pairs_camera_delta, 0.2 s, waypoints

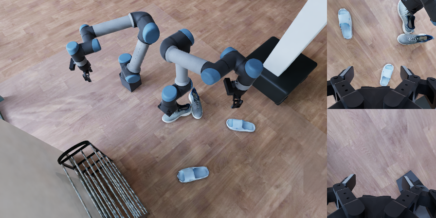R -542 -243 1392, 4 46 89, -9 -88 46, 85. L 384 -51 1073, -5 46 89, -10 -89 46, 85. Camera 1582, 0 -46 -89

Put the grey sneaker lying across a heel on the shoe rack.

R: position x=+0 y=+0 z=+0 | L: position x=+2 y=+0 z=+7 rotation rx=+0.0 ry=-0.8 rz=-0.2
